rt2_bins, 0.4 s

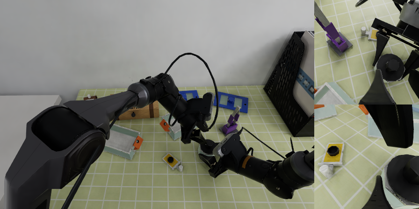R 296 -111 19, 62 55 -56, 67 -74 0, 54. L 313 -87 93, -20 -61 -77, -95 31 0, 40. Camera 13 42 567, 67 2 -74, 0 -100 -3

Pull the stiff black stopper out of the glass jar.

0 128 128 128 128 128 128 147 128 128 128 128 128 128 153
